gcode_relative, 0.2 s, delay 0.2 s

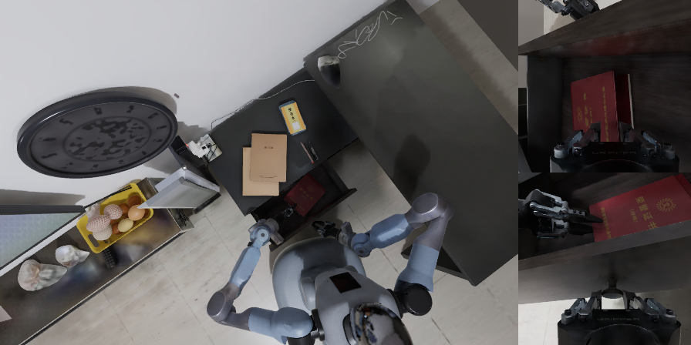R 298 -24 -99, 42 51 -75, 33 -86 -39, 30. L 416 53 -97, 31 -73 -61, -24 56 -80, 26. Camera 453 226 1518, 11 -2 -99, -26 -97 -1

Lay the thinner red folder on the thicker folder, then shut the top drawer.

T1 G91 G1 X0.0 Y0.0 Z0.0 A0.0 B0.0 C0.0 S0.0
T2 G91 G1 X0.6 Y-1.2 Z0.1 A0.2 B-0.1 C0.1 S29.6
